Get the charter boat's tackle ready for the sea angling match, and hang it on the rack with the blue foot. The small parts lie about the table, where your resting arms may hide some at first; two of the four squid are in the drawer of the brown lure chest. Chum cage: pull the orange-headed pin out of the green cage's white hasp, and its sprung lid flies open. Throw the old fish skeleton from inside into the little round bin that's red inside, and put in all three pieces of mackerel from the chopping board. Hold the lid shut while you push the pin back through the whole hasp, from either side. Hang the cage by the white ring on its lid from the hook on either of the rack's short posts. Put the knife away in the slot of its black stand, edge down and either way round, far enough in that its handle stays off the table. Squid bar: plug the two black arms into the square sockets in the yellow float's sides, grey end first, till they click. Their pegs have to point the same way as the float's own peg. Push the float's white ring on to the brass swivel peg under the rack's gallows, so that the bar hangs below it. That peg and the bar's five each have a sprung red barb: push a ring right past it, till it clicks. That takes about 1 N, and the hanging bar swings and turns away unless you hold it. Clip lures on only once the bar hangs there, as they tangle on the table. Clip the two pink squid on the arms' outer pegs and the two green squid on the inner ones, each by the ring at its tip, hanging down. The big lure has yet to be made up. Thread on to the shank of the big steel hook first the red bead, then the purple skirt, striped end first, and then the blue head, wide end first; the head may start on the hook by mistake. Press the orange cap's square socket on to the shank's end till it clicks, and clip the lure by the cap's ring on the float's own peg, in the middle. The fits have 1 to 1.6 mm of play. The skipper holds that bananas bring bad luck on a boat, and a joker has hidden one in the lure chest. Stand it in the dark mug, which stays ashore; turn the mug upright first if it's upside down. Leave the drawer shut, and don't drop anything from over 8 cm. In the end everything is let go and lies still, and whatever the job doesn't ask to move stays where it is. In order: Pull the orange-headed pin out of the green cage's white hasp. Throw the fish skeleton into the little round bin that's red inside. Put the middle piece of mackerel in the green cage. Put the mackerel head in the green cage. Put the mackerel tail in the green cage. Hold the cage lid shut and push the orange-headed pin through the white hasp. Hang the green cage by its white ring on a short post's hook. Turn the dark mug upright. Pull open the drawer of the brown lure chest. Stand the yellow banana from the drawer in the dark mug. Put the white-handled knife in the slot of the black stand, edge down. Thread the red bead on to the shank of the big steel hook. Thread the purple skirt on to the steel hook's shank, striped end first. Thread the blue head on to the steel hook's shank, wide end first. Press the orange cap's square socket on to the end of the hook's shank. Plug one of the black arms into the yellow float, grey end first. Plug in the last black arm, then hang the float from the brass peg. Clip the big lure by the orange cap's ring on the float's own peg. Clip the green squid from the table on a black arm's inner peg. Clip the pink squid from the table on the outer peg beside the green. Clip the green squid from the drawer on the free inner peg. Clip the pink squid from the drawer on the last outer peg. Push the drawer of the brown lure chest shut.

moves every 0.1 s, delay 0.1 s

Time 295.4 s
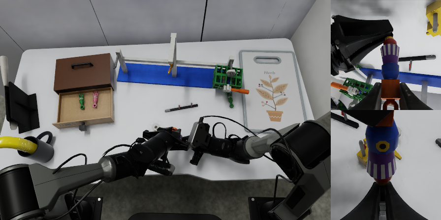C566 R506701307423555531536499593004 L501681309538572558409520535019

R502503500499500499496 L500499501500499500490
R501501501
hold
hold
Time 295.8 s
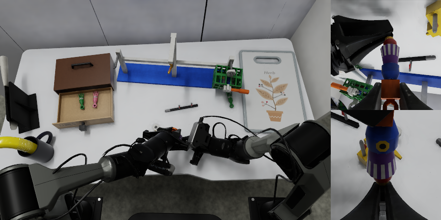C566 R506701307423555531536499593004 L501681309538572558409520535019

hold
L500500501500500500518
L500500501501501501518
L500499500501501501514
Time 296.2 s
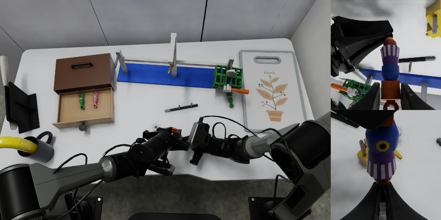C566 R506701307423555531536499593004 L500682309538573557408520535029

R502502498 L501496501
R503503498 L502494502
R502503498 L502494502
R502503498 L500484502
R502503497 L498474503
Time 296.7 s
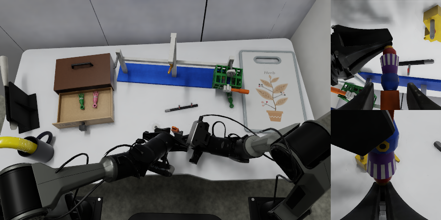C566 R506701308422555531536498593004 L500684308536574556408518535036

R502503497 L497464504502501498500
R502503497 L497457507503500496500
R510502508503505495496 L496461508503499497500
R518502519506509492496 L495467508503499498500
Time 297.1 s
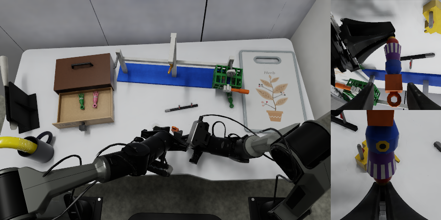C566 R506700308422554532536497593004 L499676308538574555409519537036

R535502530508516485496 L496475507503499498500
R548504536507521481496 L498481506503499498500
R560504528499525478496 L499484506502499498500
R567505516492526478496 L500484506502499497500
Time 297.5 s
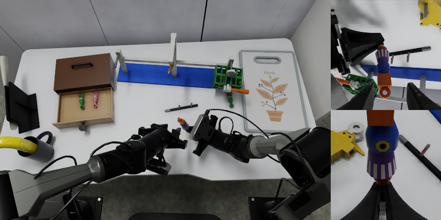C566 R517698319440561551553482583004 L498674308537575555409518536036

R567503494481526481496 L500484506503499497500
R565501477473525485496 L500485506503499497500
R562498461469526489496 L500485506503498497500
R560495452468526490496 L500485506503499497500
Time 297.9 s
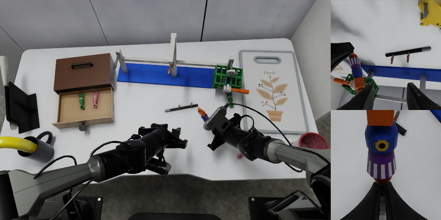C566 R538696316468581549571486569004 L498674308537575555409518536036

R540492440467521497496 L499485506503499497500
R521489431465515504496 L499485506503499498500
R492484433469504514496 L500485505503499498500
R471479439474496521496 L500485505503499498500
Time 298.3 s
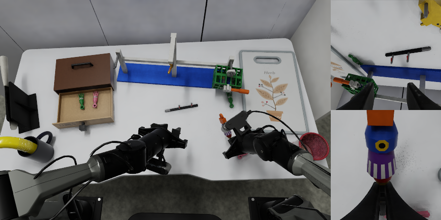C566 R548692301476592529584504555004 L498674308537575555409518536036

R459478454480492524496 L500485506503499497500
R455477465483492524496 L500485506503499497500
R456488478480497519496 L500485506503499497500
R458498485475502514496 L501485506503499497500
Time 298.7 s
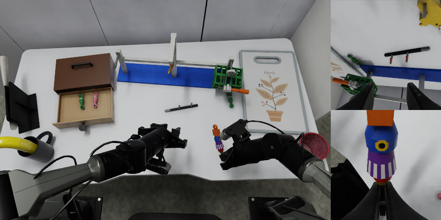C566 R536685289453588510576535554004 L498674308536575555408518536036

R462515493466509505496 L501485506503499497500
R464526497460513499496 L500485506503499497500
R467533501456516495496 L500485506503499497500
R470535502456517494496 L501485506503500497500
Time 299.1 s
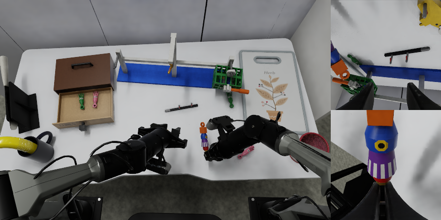C566 R524691292449585485581553524004 L498674308536575555408518535036

R478533497468511496496 L501485505503500497500
R486531493479506498496 L501485505503500497500
R492523490488502500496 L501485505503500497500
R494517491493500501496 L501485505503500497500
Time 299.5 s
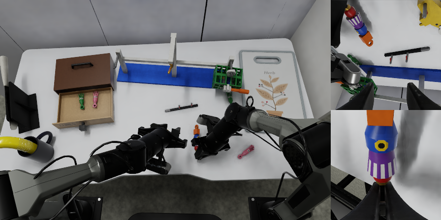C566 R519702293450581469585552500004 L498674308536575555408518535036

R496509493496499502496 L501485505503500497500
R497504492496498502496 L501485505503500497500
R497502491496498501524 L501485505503500497500
R497501491496498501524 L501487505503500498500
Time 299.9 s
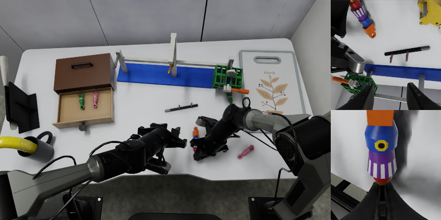C566 R519704293450581469585553500008 L498673308537574556408519535036

R497501492496499501516 L501491503
R497501492496499501500 L500495502
R497501491496499501500 L500497501
R497501492496499501500 L500497501
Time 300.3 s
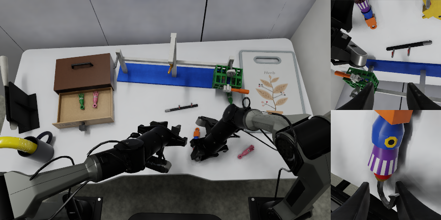C566 R519704293450581469585553500027 L498671309538573557409520536036

R497501492496499501500 L499498501
R498501491496498501500 L499498502
R497501491496498501500 L499498502
R497501492496499501500 L499498501
R497501492496499501500 L499498501
R497501491496498501500 L499498501
R497501492496498501500 L499498501
R497501492496499501500 L499498501
R498500491496499501500
R498501491496499501500
R498501491496498501500
R498501491496498501500
R498501491496499501500
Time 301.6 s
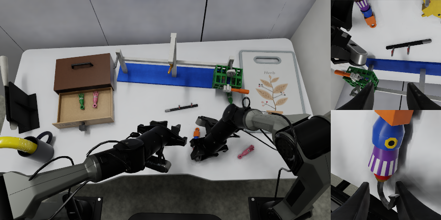C566 R518704293450581469585553500027 L498670309538572558409519536036

R498500491496499501500
R498501491496498501500
R498501491496498501500
R498501491496499501500
R498501491496499501500
R498501491496498501500
R498501491496498501500
R498501491496499501500
R498500491496499501500
R498501491496498501500
R498501491496498501500
R498501491496499501500
R498501491496499501500
R498501491496498501500
R498500491496498501500
R503495493496499501500 L489497506496490494524
R509490495496499501500 L478494512492481489524
R516481498496498501500 L461492518486468481511
R521475500497497500500 L449493519482459476500
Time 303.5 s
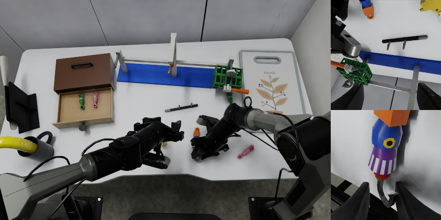C566 R521702295449581470585553499027 L493666314536571560407530520060

R509468501501495497516 L443495516480454472500
R497465501505493494516 L442496512480452470500
R478461502510491490508 L443496507481452468500
R465460501514489486500 L444497504482452467500
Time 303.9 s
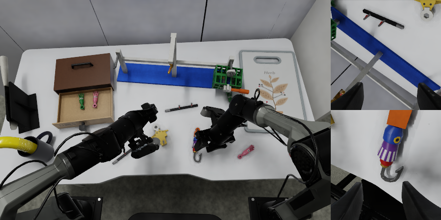C566 R520691300455586476587548509043 L474662319526573563425557466060

R458469503517489484500 L446498500483452465500
R457480504519490483500 L448498497484452464500
R457502506520490481500 L451499493486453463500
R456520508521489480500 L454499491487453462500
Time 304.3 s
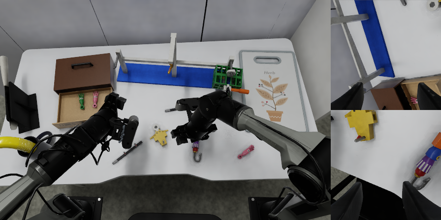C566 R504682303472596495591528529043 L456659320519573565480568429060

R463529508519491482500 L457500488489453461500
R469529508517492485500 L459500486490454461500
R479523505512495488500 L462501484492454460500
R485518503508496491500 L465501482493454459500
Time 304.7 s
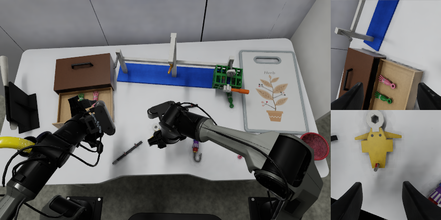C566 R492690306488598513590505542043 L441656317515572568546556431060

R493512500504498494500 L469502481494455458500
R499508498501499496500 L472502481496456457500
R502506497499499496500 L479503483497462462500
R502506497499499497500 L485503485498468467500
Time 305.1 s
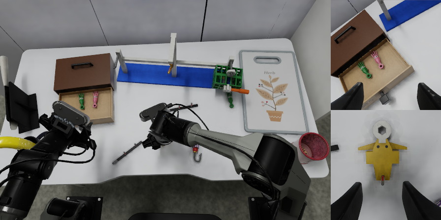C566 R489691307490598518590501543043 L430655312510568572591523465060

R503506496499499497500 L491503489499477476500
R504507495499499496500 L494504492499483482500
R504507495499499496500 L498504496499490489500
R504507495498499496500 L500504498499494493500
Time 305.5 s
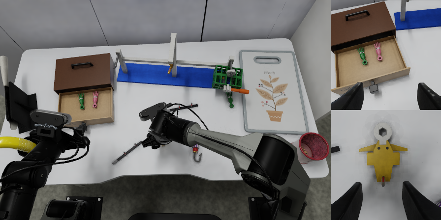C566 R489691307490598518590501544043 L426655309508567574599504485060

R504507495498499497500 L501504500499497496500
R504507495498499497500 L501504500499499497500
R504506495498499497500 L501504500
R504507495498500497500 L502503500
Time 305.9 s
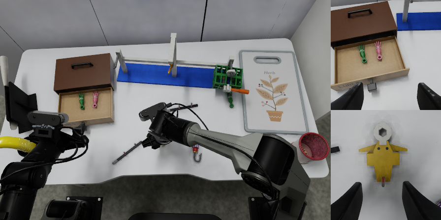C566 R489691307490598518590501544043 L426655309509567574599501487060

R504507495498500497500 L502503500
R504507495498500497500 L502503500
R504507495498499496500 L502503500
R504506495498499496500 L502503500
R504506495498499497500 L502503500
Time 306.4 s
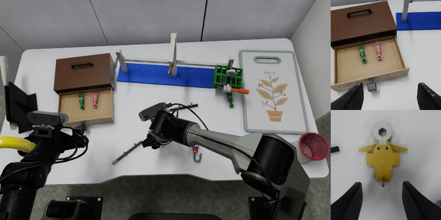C566 R489692307491598518590501544043 L426655309509567574599502487060

R503505495498500497500 L502503500
R503504495499500497500 L502503500
R503504495499500497500 L502503500
R503504495498499497500 L502503500
R504504496498499497500
